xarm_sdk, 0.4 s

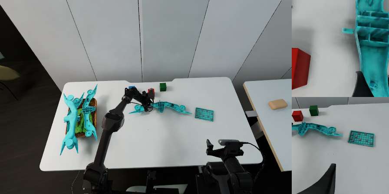R 107 -318 273, 84 -4 -53, -7 -100 -4, 100. L 485 -8 48, 3 -56 -83, -100 -6 0, 33. Camera -147 49 1095, 56 -2 -83, -6 -100 -2
right.set_servo_cartesian([107.4, -317.6, 273.3, -176.0, -57.6, -7.2])
right.set_gripper_position(850)
left.set_servo_cartesian([485.2, -8.3, 48.0, 179.9, -34.1, -86.7])
left.set_gripper_position(285)

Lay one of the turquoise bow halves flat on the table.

left.set_servo_cartesian([485.7, -10.4, 37.4, 179.2, -33.3, -86.3])
left.set_gripper_position(0)
